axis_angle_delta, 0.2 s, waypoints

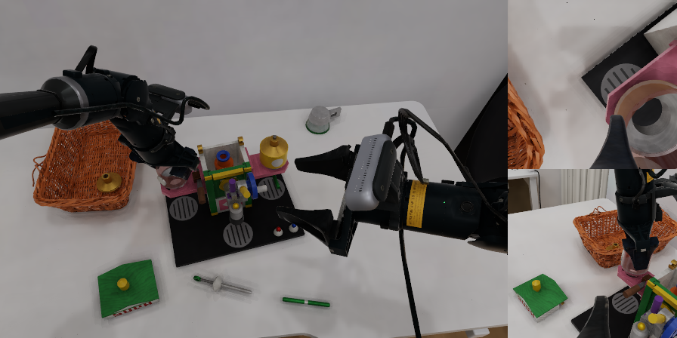R 263 -89 307, 46 83 -30, 89 -45 12, 67. L 434 103 159, 22 -11 -97, -49 -87 -1, 56. Camera 8 -5 695, 60 -7 -80, -11 -99 0

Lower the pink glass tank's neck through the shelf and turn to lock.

right position: 0.0 0.0 0.0; gripper: 6.7
left position: 0.0 -0.1 -0.6; rotation: 0.32 0.30 -0.90 0.3; gripper: 1.6
